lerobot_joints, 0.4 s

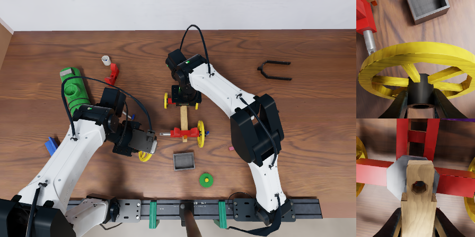R joints 34 132 109 -64 -5 31, 375 9 61, -1 10 -99, 3 -99 -10, 23. L joints -8 81 51 -61 25 96, 203 147 122, -6 -40 -91, -97 25 -4, 22. Camera 56 27 794, 34 0 -94, 0 -100 0
{"right_j1.pos": 33.7, "right_j2.pos": 132.5, "right_j3.pos": 108.6, "right_j4.pos": -63.6, "right_j5.pos": -5.2, "right_j6.pos": 31.4, "right_grip.pos": 25, "left_j1.pos": -8.0, "left_j2.pos": 80.5, "left_j3.pos": 51.4, "left_j4.pos": -61.4, "left_j5.pos": 25.2, "left_j6.pos": 95.6, "left_grip.pos": 23}

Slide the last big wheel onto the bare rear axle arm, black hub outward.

{"right_j1.pos": 33.7, "right_j2.pos": 132.5, "right_j3.pos": 108.6, "right_j4.pos": -63.6, "right_j5.pos": -5.2, "right_j6.pos": 31.4, "right_grip.pos": 8, "left_j1.pos": 3.9, "left_j2.pos": 87.5, "left_j3.pos": 44.5, "left_j4.pos": -47.7, "left_j5.pos": 46.1, "left_j6.pos": 103.1, "left_grip.pos": 7}
